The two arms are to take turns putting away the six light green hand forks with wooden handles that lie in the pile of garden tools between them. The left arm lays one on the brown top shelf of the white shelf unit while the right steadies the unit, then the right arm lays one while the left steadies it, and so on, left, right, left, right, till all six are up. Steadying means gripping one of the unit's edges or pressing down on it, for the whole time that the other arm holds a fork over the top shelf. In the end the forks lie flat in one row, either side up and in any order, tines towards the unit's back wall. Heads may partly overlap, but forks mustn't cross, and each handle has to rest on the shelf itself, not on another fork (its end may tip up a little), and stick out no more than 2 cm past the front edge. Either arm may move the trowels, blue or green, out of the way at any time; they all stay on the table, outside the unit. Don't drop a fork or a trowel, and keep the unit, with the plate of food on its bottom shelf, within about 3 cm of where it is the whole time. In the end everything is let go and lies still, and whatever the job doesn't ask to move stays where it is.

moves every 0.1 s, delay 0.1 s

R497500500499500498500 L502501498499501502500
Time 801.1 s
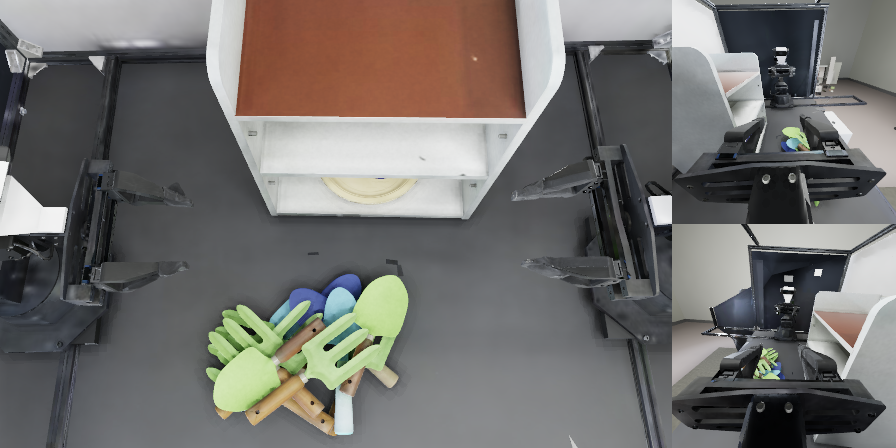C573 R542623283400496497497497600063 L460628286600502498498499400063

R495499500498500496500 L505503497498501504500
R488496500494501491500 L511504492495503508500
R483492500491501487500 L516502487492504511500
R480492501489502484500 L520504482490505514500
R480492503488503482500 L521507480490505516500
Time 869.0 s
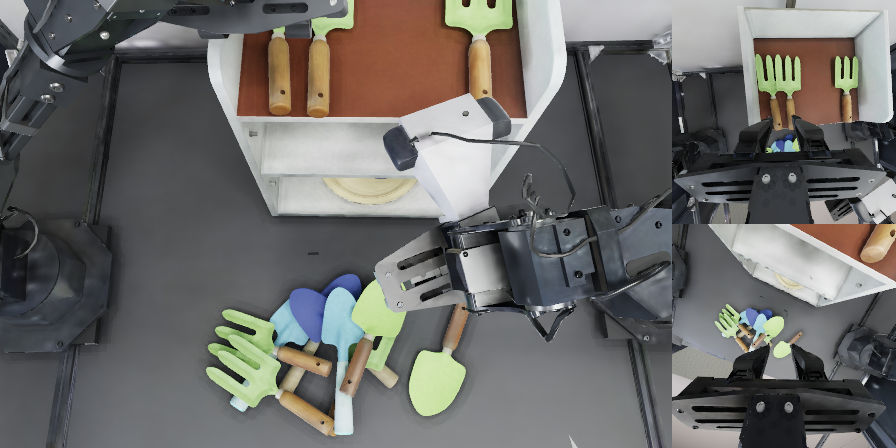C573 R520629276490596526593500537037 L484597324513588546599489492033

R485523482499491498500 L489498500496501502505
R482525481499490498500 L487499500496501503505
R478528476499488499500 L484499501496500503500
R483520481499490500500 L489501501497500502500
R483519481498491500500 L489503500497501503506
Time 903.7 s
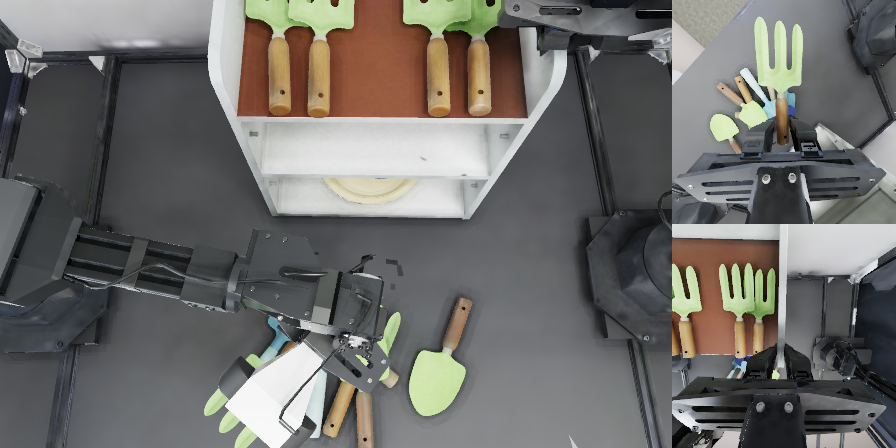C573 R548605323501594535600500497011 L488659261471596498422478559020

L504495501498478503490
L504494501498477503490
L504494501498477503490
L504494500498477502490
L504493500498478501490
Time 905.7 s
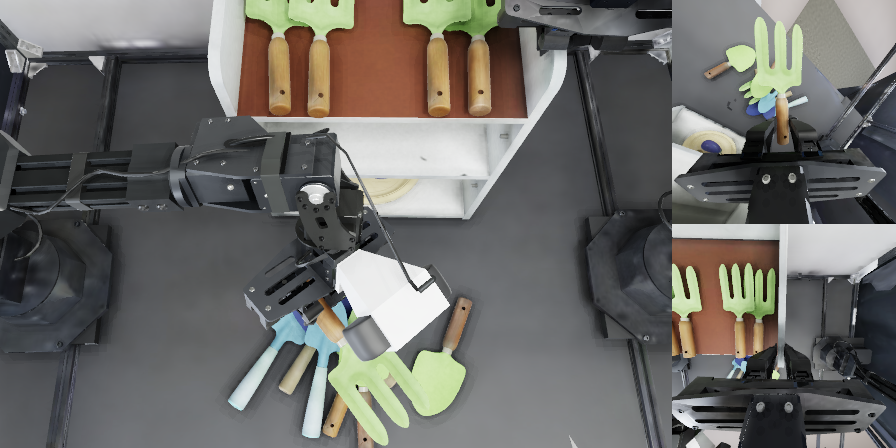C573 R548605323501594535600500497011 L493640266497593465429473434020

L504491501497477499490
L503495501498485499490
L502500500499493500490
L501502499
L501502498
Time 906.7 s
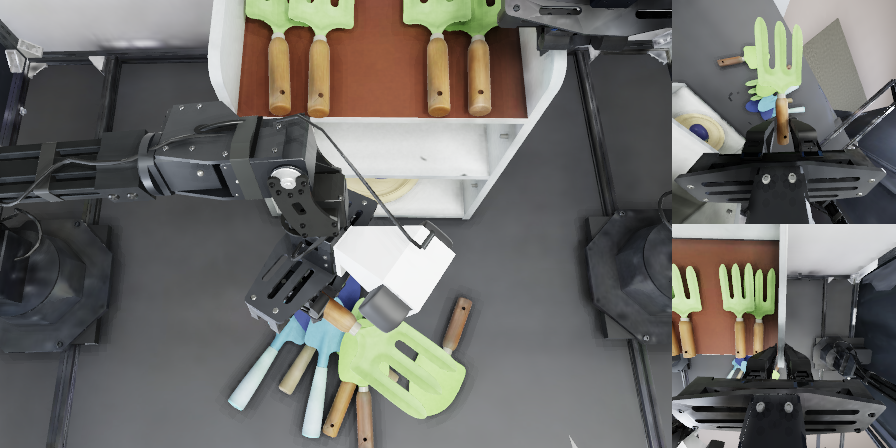C573 R548605323501594535600500497011 L494638267506593464444473422020

hold
hold
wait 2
L502496501499492500490
L502492502499484500490
L503488503499480499490
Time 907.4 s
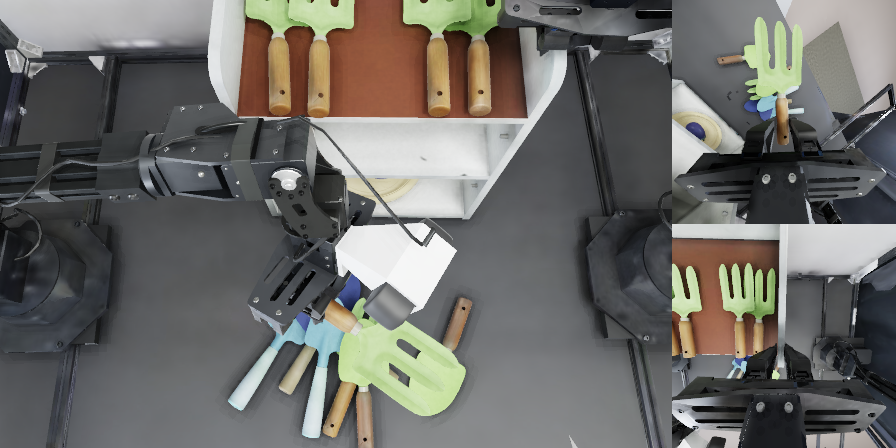C573 R548605323501594535600500497011 L495638266508593463452471417020

L503487504500479498490
L503487505500478498490
L503488504500479498490
L503488503500479498490
L503488502500479498490
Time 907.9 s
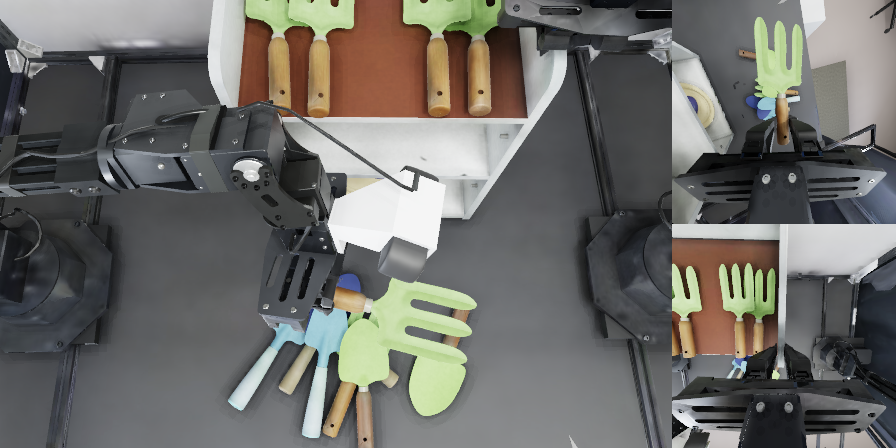C573 R548605323501594535600500497011 L496632269522592468484471406020

L503489501500479498490
L503489502500479498490
L503489502501480498490
L503488502501480498490
L504488502501479498490
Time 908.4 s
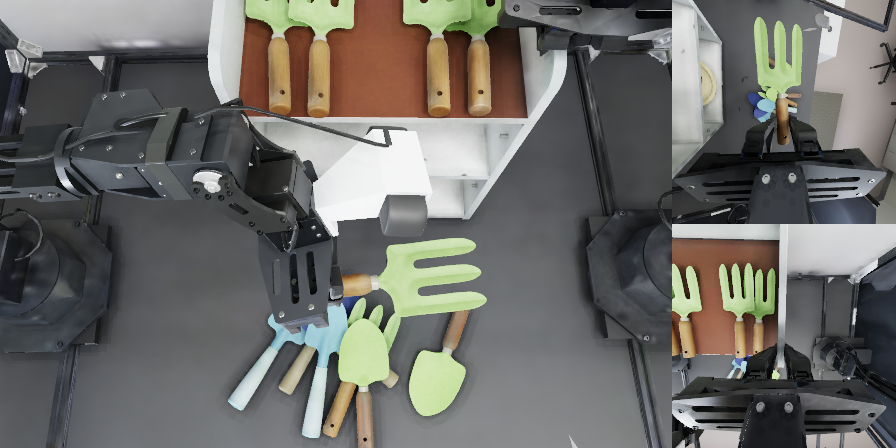C573 R548605323501594535600500497011 L497628270533592477517471406020

L504487503501479498490
L505486503502479497490
L505483504502479496490
L505483503502479496490
L505483504502479496490
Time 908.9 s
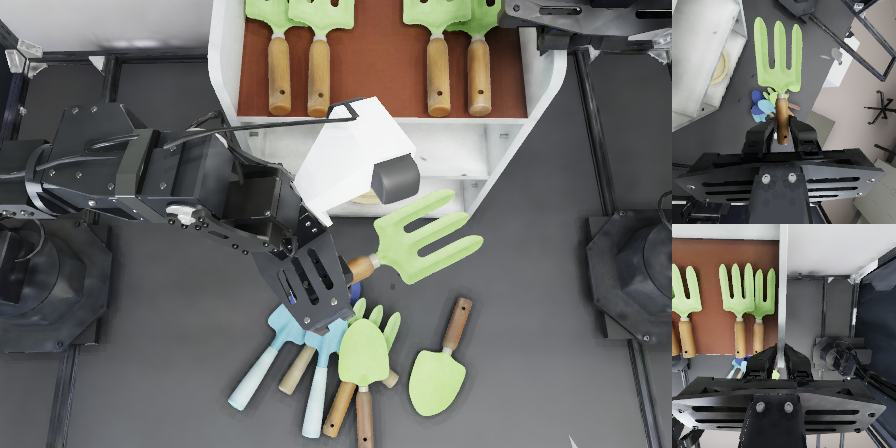C573 R548605323501594535600500497011 L498625271539592490546471416020

L505483504503479497490
L505484504503479497490
L506487504503479498490
L507491504503479499490
L507491504503479499490
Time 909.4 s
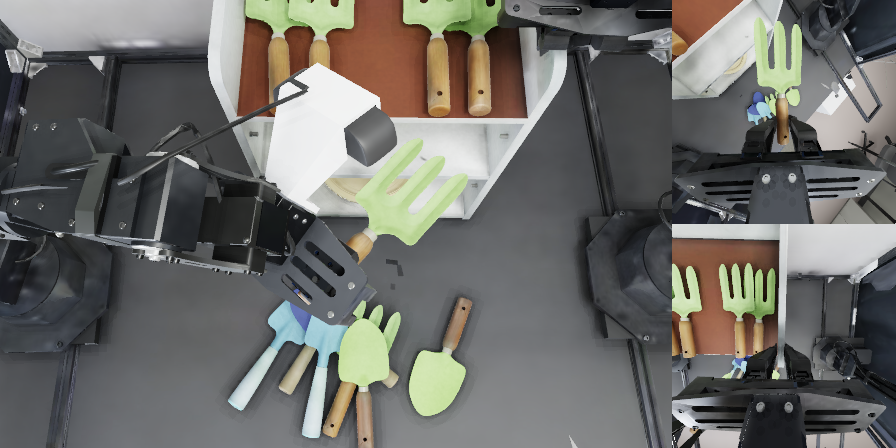C573 R548605323501594535600500497011 L499617273543590507573470439020

L507491504503479499490
L506490505503478499490
L506491504503478500490
L506490507503478500490
L506492510504478500490
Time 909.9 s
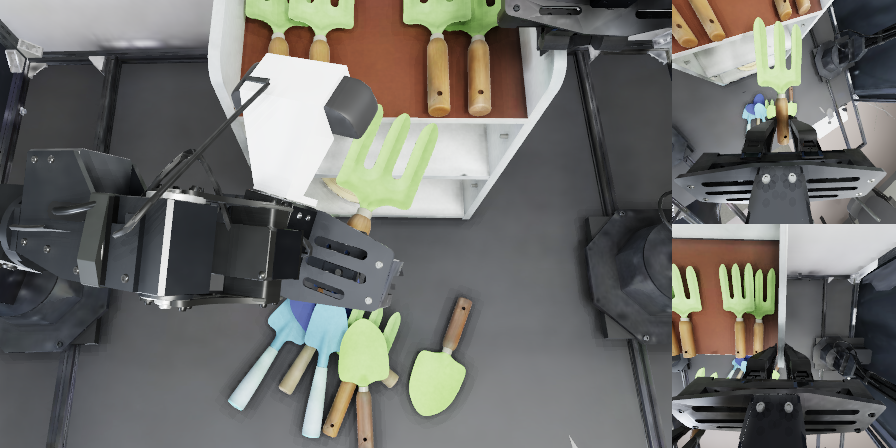C573 R548605323501594535600500497011 L500612275540589523589469466020

L506492519504478500490
L506492527504478500490
L505495537503483501490
L504499545502488502490
L504501549502490501490
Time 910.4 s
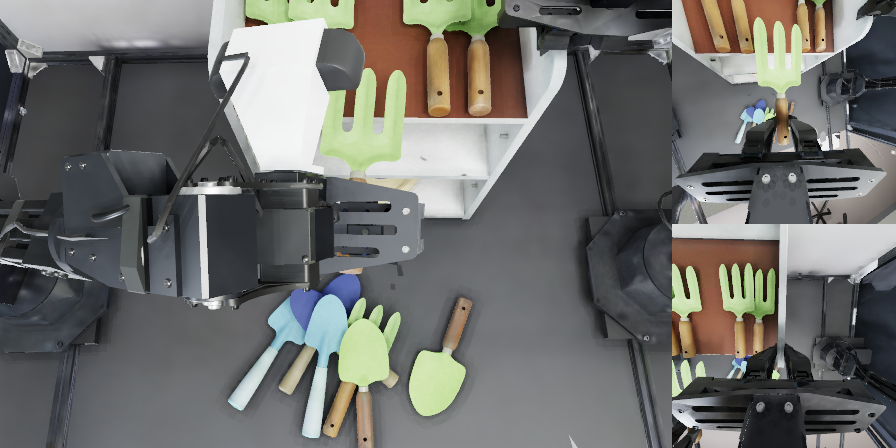C573 R548605323501594535600500497011 L501609283532588534595470489020

L503501536502494501490
L504502532502497502490
L504503535502499502490
L503505543502499502490
L503504536502498502490
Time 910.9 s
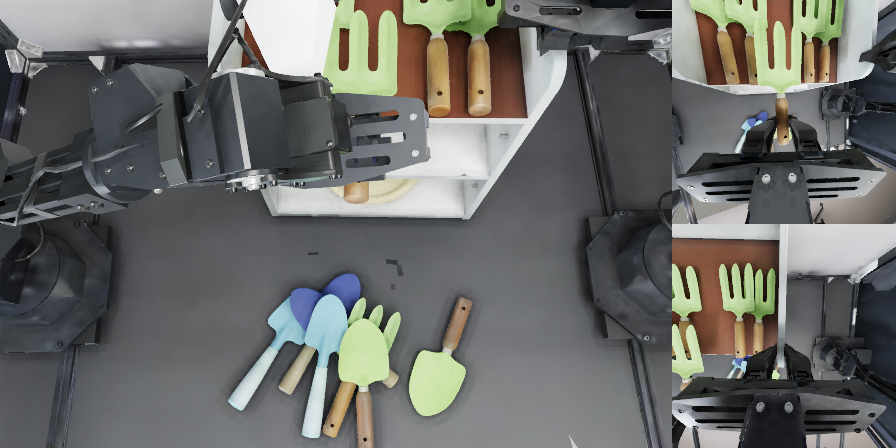C573 R548605323501594535600500497011 L502609301529589536596471495020

L502505535501498502490
L503505536501499502490
L503505540501499502490
L502503535
L502509527502499502490
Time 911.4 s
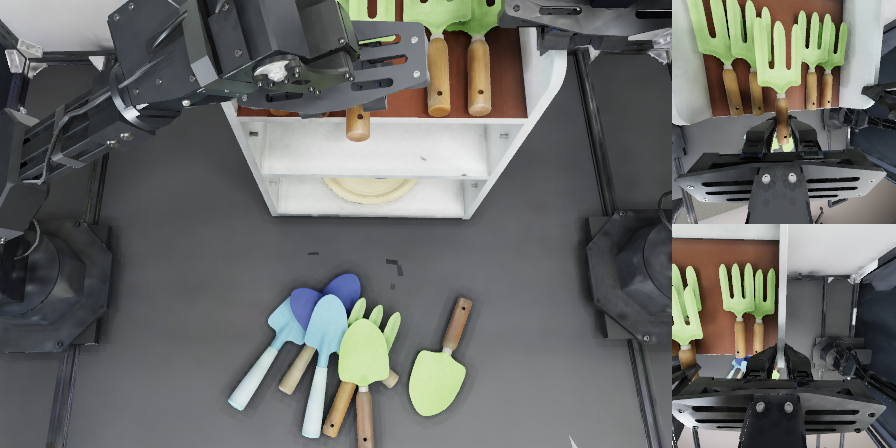C573 R548605323501594535600500497011 L503610314527589536596473497020

L503514520
L503517517
L500512517501500502490
L497507516
L497504513
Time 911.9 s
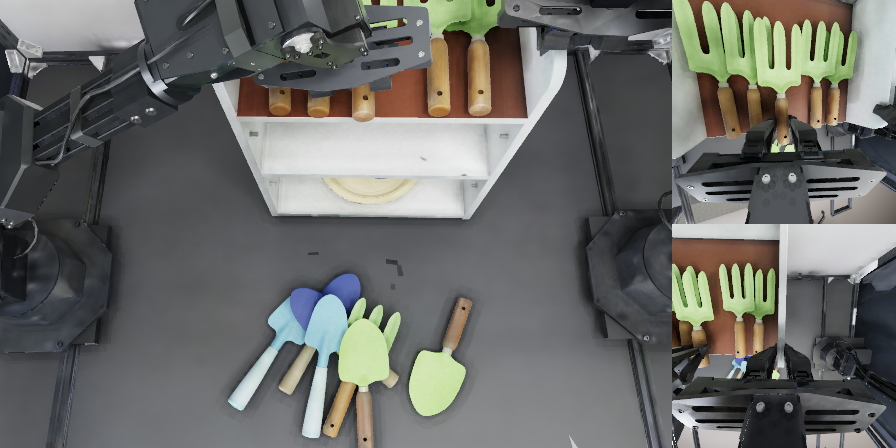C573 R548605323501594535600500497011 L504616322524590536597475497020

L497504509
L497504507
L497504506
L498504505
L497502506
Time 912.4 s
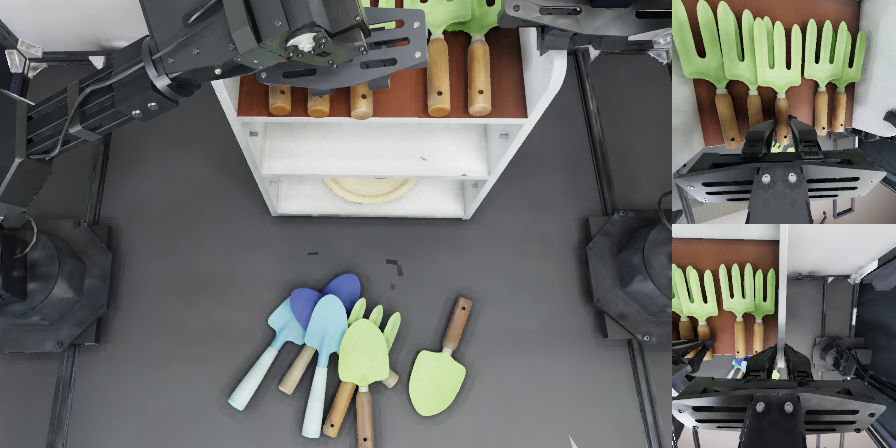C573 R548605323501594535600500497011 L504620323524590536597475496020

L497500505
L497500505
L497500506
L498500505
L498499505
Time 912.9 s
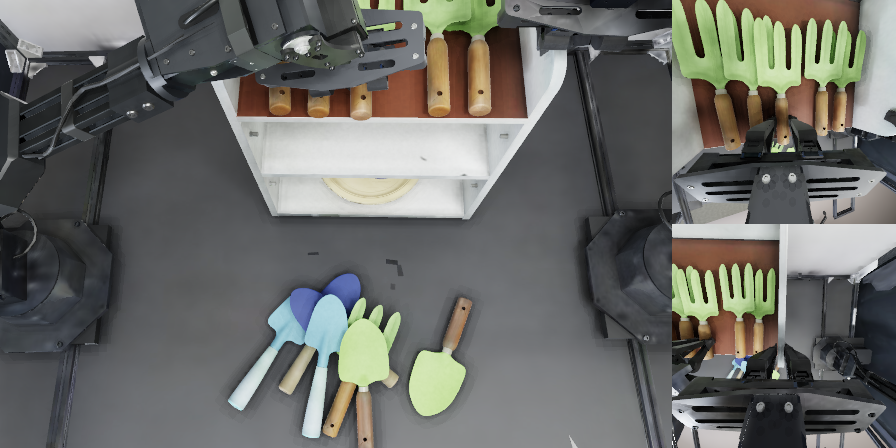C573 R548605323501594535600500497011 L504620323525590536597475496020

L498500505
L499500504
hold
hold
hold
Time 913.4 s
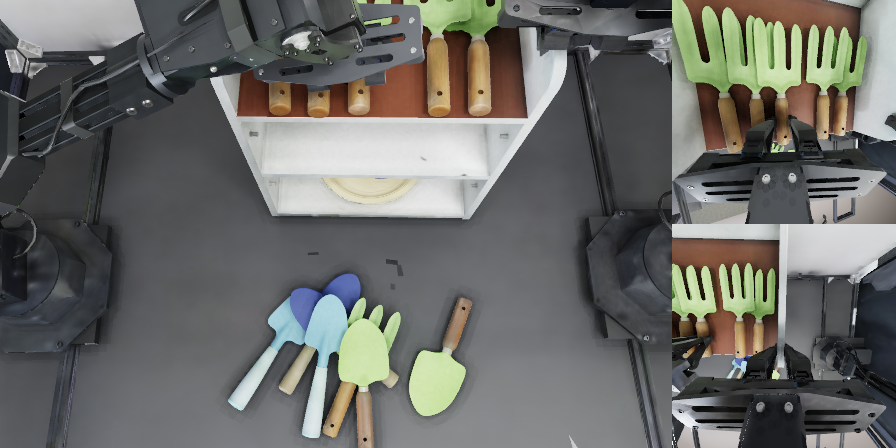C573 R548605323501594535600500497011 L503620325524590537597475497020

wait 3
L501500499500500500514
L501500499500500500510
L501500499500500500508
hold
hold
L501502499
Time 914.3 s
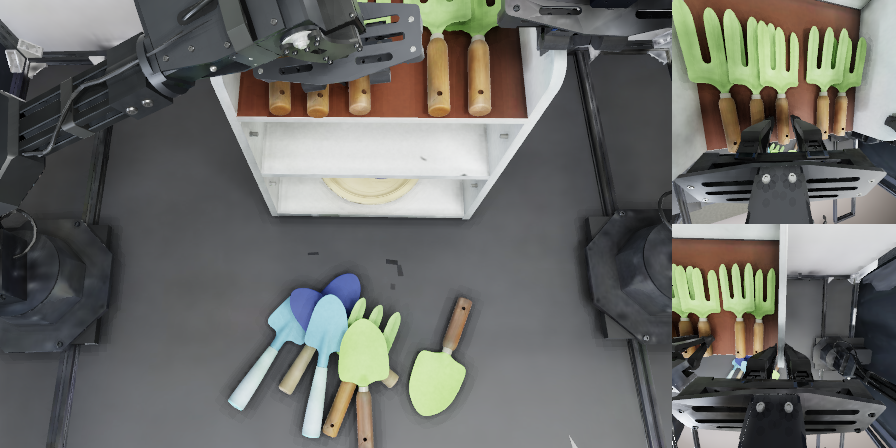C573 R548605323501594535600500497011 L503619325524590537597475497029

L500499499
L500498499
R500500500500500499527 L500495499
R500500500500500500527 L500492498
R499499494501500500521 L500488497
R497498487 L500485496
R495497473 L500483495
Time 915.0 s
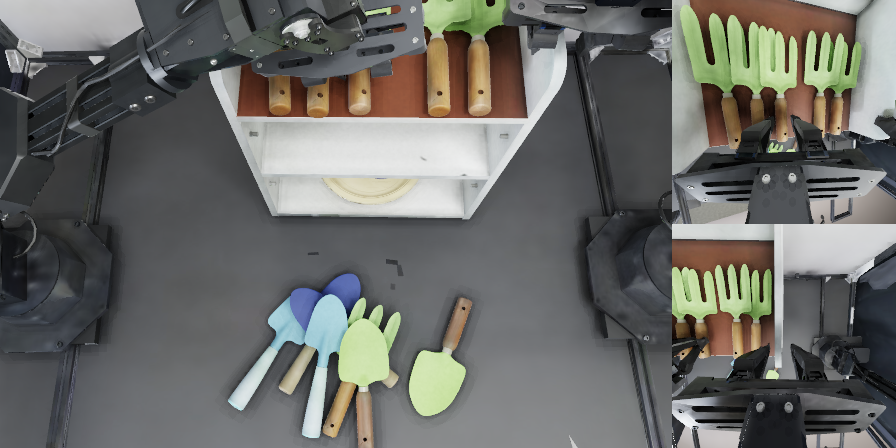C573 R549604322503594535600499495037 L503615325524590537597475498029

R495496462 L499481495501502499500
R495496463 L499485495
R493500462 L495485496
R491503461 L492486495502502500500
R490504457 L490486497502502500500
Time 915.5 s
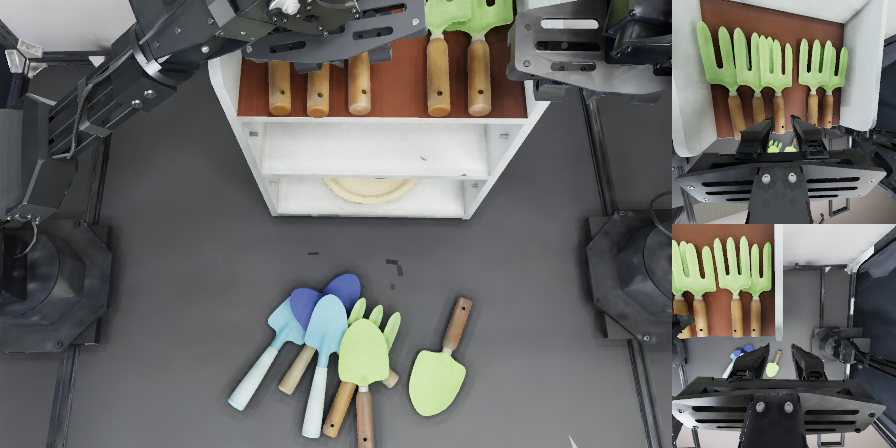C573 R548604307503594535600499494037 L502609324524589538597475497029

R491505470 L493488497
R488513473 L488484496502502499500
R484520472 L484482497502502500500
R481526465501497499500 L481482496502502501500
R485520473501496499500 L486489496
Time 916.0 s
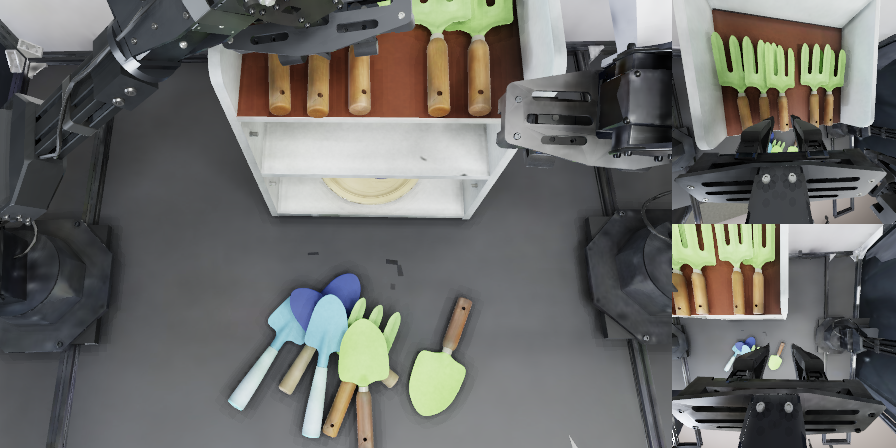C573 R544608295502593536600500495037 L498605324524589540597476495029

R485522476501497499500 L486488497501502501500
R483527475 L484488497501502502500
R479533471 L481486497501502503500
R484524477501497499500 L486489498
R485524478501497499500 L485488497501501501500
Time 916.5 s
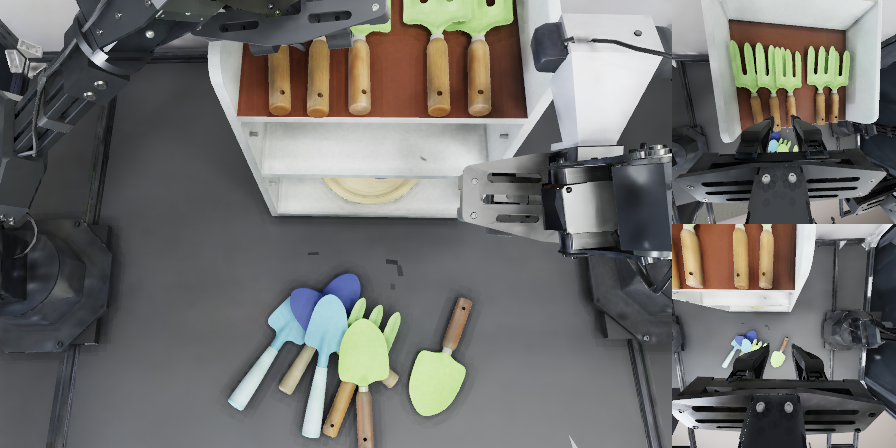C573 R538618286502593537600500496037 L493602323521589540598480493029

R483528475 L483487498501501501500
R480532471 L480486497501502502500
R486524477 L486491498
R487524477501497499500 L485494499500501503500
R485528474 L482496500499501504500
